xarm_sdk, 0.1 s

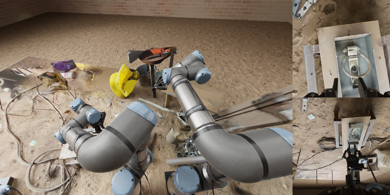R 458 -35 556, -8 78 -63, -100 -7 4, 0. L 360 354 257, -2 -21 -98, -100 5 1, 35. Camera -114 27 1090, 68 -2 -73, -5 -100 -3
right.set_servo_cartesian([458.4, -34.9, 556.3, 176.2, 51.2, -89.0])
right.set_gripper_position(0)
left.set_servo_cartesian([359.6, 353.8, 256.7, 179.3, -12.3, -93.0])
left.set_gripper_position(341)

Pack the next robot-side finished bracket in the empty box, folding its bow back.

right.set_servo_cartesian([458.2, -34.9, 556.2, 176.1, 51.2, -89.0])
left.set_servo_cartesian([364.8, 348.8, 262.9, 179.5, -12.8, -94.4])
